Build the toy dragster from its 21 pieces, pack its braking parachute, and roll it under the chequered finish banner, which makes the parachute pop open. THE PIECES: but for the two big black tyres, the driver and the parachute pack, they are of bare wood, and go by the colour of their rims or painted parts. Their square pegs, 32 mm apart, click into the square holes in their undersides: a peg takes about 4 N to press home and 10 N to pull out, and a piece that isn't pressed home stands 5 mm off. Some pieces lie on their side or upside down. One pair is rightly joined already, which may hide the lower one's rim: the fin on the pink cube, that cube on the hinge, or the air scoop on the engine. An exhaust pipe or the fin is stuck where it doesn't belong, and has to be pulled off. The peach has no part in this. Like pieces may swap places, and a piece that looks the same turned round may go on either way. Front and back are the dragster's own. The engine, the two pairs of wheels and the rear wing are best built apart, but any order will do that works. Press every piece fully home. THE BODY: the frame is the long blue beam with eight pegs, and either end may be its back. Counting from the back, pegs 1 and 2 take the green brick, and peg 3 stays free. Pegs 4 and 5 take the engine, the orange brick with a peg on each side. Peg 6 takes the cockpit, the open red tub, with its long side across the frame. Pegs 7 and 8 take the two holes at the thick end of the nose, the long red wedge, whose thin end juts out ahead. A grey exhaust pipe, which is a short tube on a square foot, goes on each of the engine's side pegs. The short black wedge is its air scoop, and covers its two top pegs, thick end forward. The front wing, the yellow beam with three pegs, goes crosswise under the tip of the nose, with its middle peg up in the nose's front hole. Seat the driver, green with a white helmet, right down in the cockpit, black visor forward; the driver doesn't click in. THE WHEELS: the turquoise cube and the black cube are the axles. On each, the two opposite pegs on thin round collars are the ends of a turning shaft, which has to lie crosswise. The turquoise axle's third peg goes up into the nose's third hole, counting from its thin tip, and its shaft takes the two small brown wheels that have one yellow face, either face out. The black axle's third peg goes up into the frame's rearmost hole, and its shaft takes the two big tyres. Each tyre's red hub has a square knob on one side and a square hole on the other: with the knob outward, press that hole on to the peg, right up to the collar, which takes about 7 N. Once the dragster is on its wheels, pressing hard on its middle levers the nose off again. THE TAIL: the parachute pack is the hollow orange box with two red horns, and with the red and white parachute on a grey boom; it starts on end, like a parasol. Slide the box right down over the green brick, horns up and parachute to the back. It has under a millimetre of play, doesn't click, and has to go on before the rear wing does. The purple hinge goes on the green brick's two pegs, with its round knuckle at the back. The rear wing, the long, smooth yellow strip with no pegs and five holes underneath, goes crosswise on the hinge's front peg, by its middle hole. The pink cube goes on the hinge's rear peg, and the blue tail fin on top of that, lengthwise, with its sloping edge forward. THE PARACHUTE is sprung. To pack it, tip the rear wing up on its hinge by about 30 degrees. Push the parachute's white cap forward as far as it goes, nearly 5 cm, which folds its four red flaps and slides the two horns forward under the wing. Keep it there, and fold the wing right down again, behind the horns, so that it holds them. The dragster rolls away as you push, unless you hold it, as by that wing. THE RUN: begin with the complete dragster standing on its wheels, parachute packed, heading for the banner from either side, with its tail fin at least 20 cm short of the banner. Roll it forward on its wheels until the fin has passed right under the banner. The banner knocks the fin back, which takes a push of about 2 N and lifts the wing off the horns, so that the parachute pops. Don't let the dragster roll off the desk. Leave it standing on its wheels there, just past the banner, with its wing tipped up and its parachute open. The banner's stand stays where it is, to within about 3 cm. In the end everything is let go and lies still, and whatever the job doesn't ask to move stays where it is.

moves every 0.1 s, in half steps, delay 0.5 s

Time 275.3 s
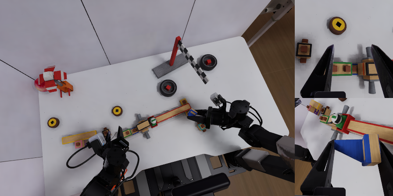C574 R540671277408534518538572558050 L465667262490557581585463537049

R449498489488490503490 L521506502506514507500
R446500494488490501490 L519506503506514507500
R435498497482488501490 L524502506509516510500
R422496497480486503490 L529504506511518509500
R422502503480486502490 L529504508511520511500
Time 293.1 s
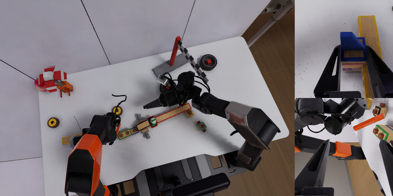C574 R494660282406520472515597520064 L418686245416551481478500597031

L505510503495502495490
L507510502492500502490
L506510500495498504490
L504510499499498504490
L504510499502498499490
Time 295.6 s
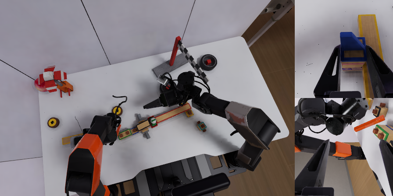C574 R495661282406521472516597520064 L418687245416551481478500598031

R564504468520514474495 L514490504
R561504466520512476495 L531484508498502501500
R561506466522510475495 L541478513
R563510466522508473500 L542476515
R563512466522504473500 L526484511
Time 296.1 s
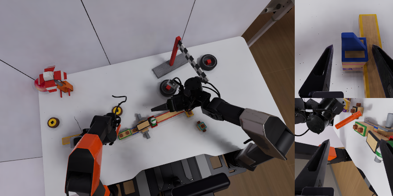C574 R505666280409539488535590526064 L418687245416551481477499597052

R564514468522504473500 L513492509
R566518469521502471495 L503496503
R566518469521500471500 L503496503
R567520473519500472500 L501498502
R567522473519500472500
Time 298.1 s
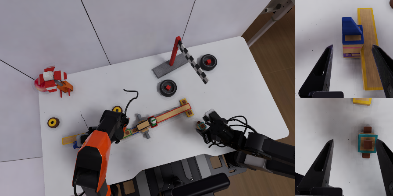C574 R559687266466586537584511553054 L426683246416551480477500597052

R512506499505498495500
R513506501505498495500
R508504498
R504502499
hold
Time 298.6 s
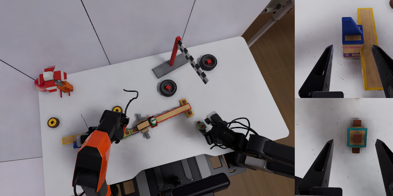C574 R563689266471587540584504554054 L426683246416551480477500597052

hold
hold
R494516500500502500500 L498496499493502496500
R490534501498508501500 L493492496488504493500
R493552504497506497500 L488488495483504490500
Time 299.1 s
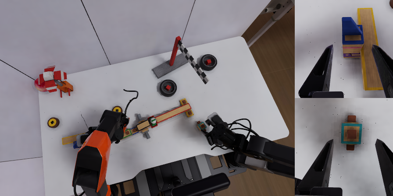C574 R565690266473587542584500554054 L426683246416551480477500597052

R494562508496500495500 L486488494478504488500
R498554507496500495500 L484488494475508484500
R504544505496500495500 L482488495474508482500
R503524503499500496460 L480486495474508482500
R502510501499502498460 L479486498474510482500
R501504502499502498460 L477488498474512480500
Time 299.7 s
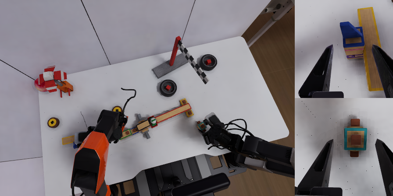C574 R563695267472586543585502552054 L425682246418553479482512598052

R499502502500500500469 L476488496476512480500
R500502500500500500469 L477490498476512482500
R500502500499502498469 L475490501478512481500
R500484500 L475492501478512479506
R500464500 L473492499478512479505
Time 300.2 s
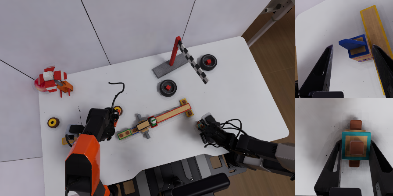C574 R563701268473587542585500553031 L421680245424559473497539592052

R487442499499490504490 L472494504480516479500
R475430499498480509490 L472496506480516479500
R465434500494474510490 L471496506482516480500
R459444501494470508490 L471496506482516480500
R456454500494468508490 L470498504482516480505
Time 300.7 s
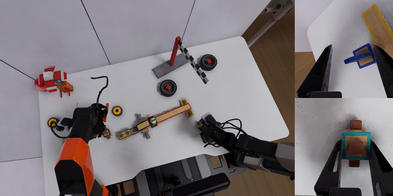C574 R564701268476588542585499552031 L415678245430565469518558579055

R454462498491470507490 L471498506482518480505
R454470498491470505490 L470498504481520478500
R452474501491468505490 L471498506483520478500
R454478498491468505490 L471498506486520479500
R454480500491468505490 L469500507486520479500
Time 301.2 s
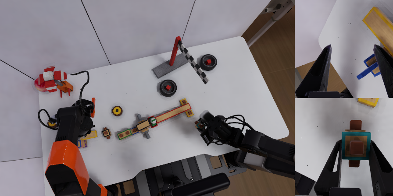C574 R556687266464588531572505569031 L409676246437570467543567560057

R454482498490468503490 L469500509486520479500
R452484499490468503490 L469502509486522481500
R452486499490468503490 L469504509486524481506
R452488499490468503490 L469504509488524480506
R452490499490468503490 L470504511490522480505
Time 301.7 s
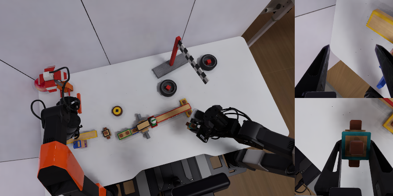C574 R545680265453587512548514587031 L403676248445576466567565537061

R452490499490468503490 L470504512490524480500
R451492497490466503490 L470504512491526482500
R451492495488466503490 L472506510489526482500
R453494496488468503490 L474506509491526482500
R456496498490470503490 L474508509491526482500
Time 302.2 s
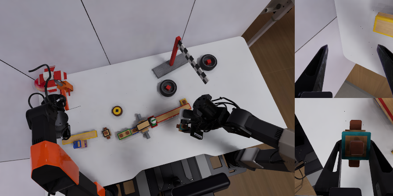C574 R534675263449586491519522596031 L397676250451581468583554511066

R466500499492476500490 L474508509491526484505
R475502501494484500490 L474508511493528483505
R487504499496492499490 L476510511493530483500
R493502498 L476510511493528483500
R499500496 L476510511494528485500
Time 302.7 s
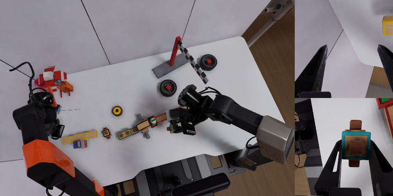C574 R523671261451582469489529595031 L391677254457586472590539483067

R499498496 L477512513494530485500
R499498496 L479512514496532487500
R499498496 L479514514497530488500
L481514514497530488500
L481514516497532488500
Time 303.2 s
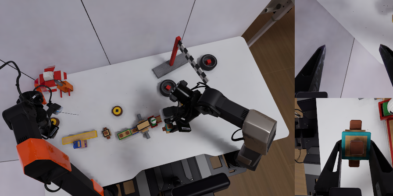C574 R520671262455581463480532593031 L385679257463590476586524455072

L483516515497532490500
L485518513497532490500
L487518512497532490500
L489520511497532490500
L491518513498534492500
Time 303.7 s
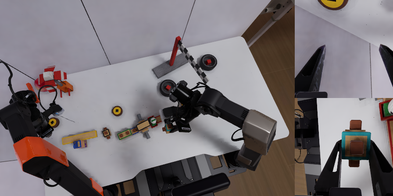C574 R520671261455581462480532593031 L382682261467593482571511430072

L495514512498534494500
L497516511498534494500
L497516511498534494500
L501518510499532496500
L503518512499528496500
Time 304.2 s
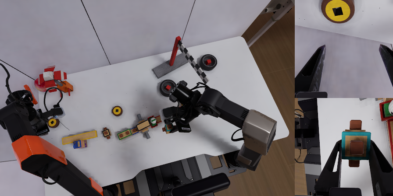C574 R519671261455581462480532592031 L379686265470595490546505411072

L507514509499522496500
L504510507501520498500
L504512507499520498500
L506510507499518498500
L507512509499518498500
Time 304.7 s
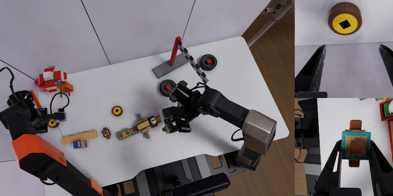C574 R519671261455581462480532592031 L379691269472596497516501401072

L506512507500518500500
L505506505500510500500
L504502501
hold
hold
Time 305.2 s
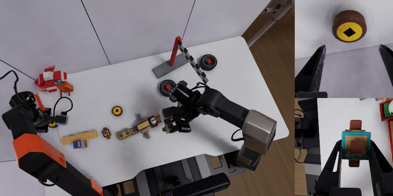C574 R519671261455581462480532592031 L379693271474596501498500400072

hold
R504498507 L499516498501500496500
R508498512501502502490 L496532495498498494500
R506500513 L493544491
R505500509 L492548492
R502498506 L494542493
R501498504 L496532495
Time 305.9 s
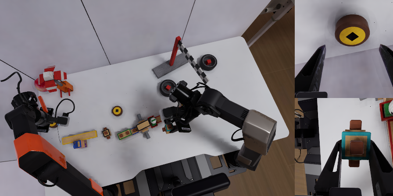C574 R520670261455581462479532592031 L380695272474596503492501400072

R502498506 L495516497499500498463
R501498504 L495504497502500499463
R501498504 L495500497500498500476
L497500497500498500484
L497500497500500500484
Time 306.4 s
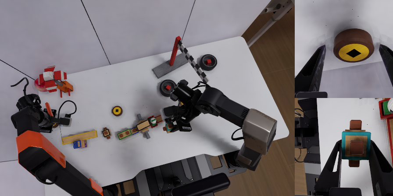C574 R520671262455581462480533592031 L379703272475597502493500400072

L497500497500500500484
L497480497
L497460497
L518444499512498499490
L540442501522498498490
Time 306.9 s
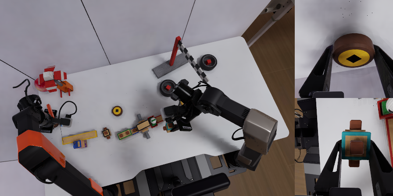C574 R520670262454580462480532593031 L379704272476597502492501400051

L536458496516498498490
L545466496515500496490
L557468497520500490490
L560468494520500490490
L560460494523500492490
L567464494524500489490
